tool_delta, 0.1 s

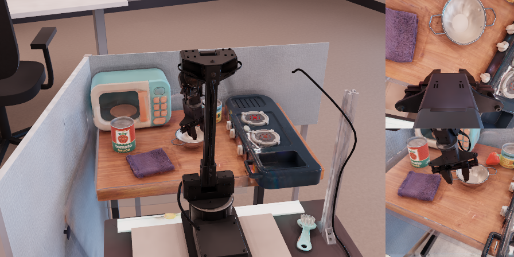R 12 597 1028, 8 97 25, 80 -21 56, 27. Camera 696, 0 50 87, 100 0 0

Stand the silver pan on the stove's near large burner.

R511502515495507461499
